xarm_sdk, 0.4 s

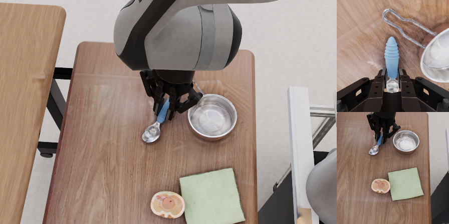R 351 -147 26, 16 28 -95, -89 46 -1, 18. Camera 317 245 792, 3 -45 -89, -100 -7 0
arm.set_servo_cartesian([351.3, -146.8, 25.9, -179.4, 18.8, -117.3])
arm.set_gripper_position(183)

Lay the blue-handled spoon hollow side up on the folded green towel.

arm.set_servo_cartesian([349.5, -144.4, 55.7, -179.8, 19.2, -117.6])
arm.set_gripper_position(2)
